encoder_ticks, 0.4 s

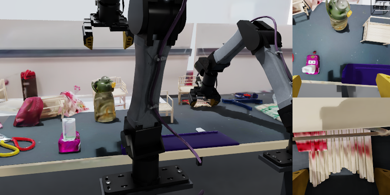R joints 5 128 92 -26 7 13, 526 -202 13, 47 -8 -88, -17 -99 0, 84. L joints 13 76 98 -83 6 10, 274 273 307, 49 0 -87, 1 -100 1, 93. Camera -497 368 339, 93 -26 -25, -27 -96 0
2107,3507,3094,1749,2130,2198,84,2191,2917,3161,1105,2119,2165,93

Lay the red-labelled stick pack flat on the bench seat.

2125,3411,2952,1774,2131,2218,43,2191,2917,3161,1105,2119,2165,93
